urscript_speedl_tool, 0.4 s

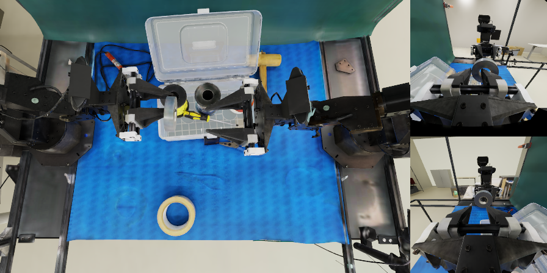R 20 403 119, -100 -1 -3, -3 0 100, 40. L -78 415 159, 100 1 5, 5 -2 -100, 23. Camera 678, 0 98 20, 100 0 0

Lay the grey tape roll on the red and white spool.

speedl(in_tool([-0.001, 0.002, -0.002, 0.00, -0.01, 0.00]), a=5) # right
rq_move(93) # right
speedl(in_tool([-0.003, 0.001, 0.020, 0.00, -0.01, 0.00]), a=5) # left
rq_move(255) # left
